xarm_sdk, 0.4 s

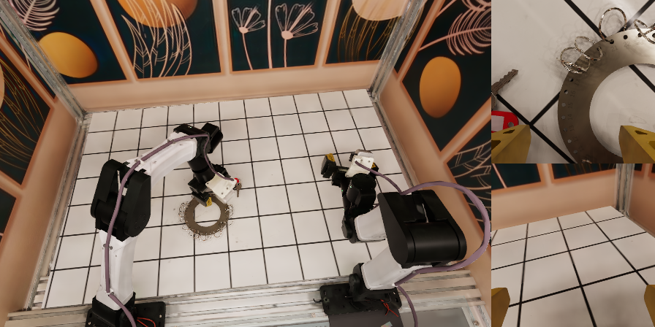R 363 -345 108, 96 -20 -18, -22 -97 -10, 93. L 319 57 42, -23 -21 -95, -71 71 1, 56. Camera -97 -19 860, 54 -2 -84, -9 -100 -3
right.set_servo_cartesian([362.8, -345.1, 108.4, -150.5, -78.0, -41.7])
right.set_gripper_position(850)
left.set_servo_cartesian([319.0, 57.4, 41.6, 179.3, -18.0, -134.7])
left.set_gripper_position(512)

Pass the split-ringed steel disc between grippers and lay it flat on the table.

right.set_servo_cartesian([362.8, -345.1, 108.5, -150.5, -78.0, -41.8])
left.set_servo_cartesian([317.9, 56.9, 28.2, 179.3, -18.3, -134.6])
left.set_gripper_position(510)
